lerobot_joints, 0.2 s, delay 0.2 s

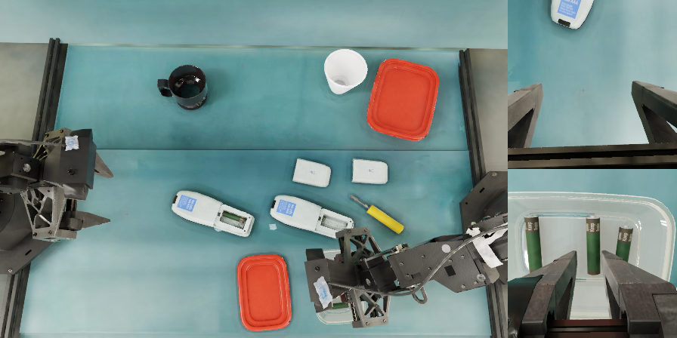R joints 19 5 43 -6 27 15, -101 -142 19, -5 26 -96, 99 15 -1, 18. L joints 2 -44 56 0 50 0, 10 240 157, 2 -46 -89, -100 -4 0, 66. Camera -144 7 835, 29 1 -96, 2 -100 0
{"right_j1.pos": 19.2, "right_j2.pos": 5.1, "right_j3.pos": 43.1, "right_j4.pos": -6.3, "right_j5.pos": 26.8, "right_j6.pos": 15.4, "right_grip.pos": 27, "left_j1.pos": 1.8, "left_j2.pos": -43.8, "left_j3.pos": 56.4, "left_j4.pos": 0.5, "left_j5.pos": 49.8, "left_j6.pos": -0.4, "left_grip.pos": 98}

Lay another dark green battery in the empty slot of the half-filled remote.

{"right_j1.pos": 18.7, "right_j2.pos": 5.8, "right_j3.pos": 43.3, "right_j4.pos": -6.3, "right_j5.pos": 26.4, "right_j6.pos": 15.5, "right_grip.pos": 0, "left_j1.pos": 1.8, "left_j2.pos": -43.8, "left_j3.pos": 56.4, "left_j4.pos": 0.5, "left_j5.pos": 49.8, "left_j6.pos": -0.4, "left_grip.pos": 99}
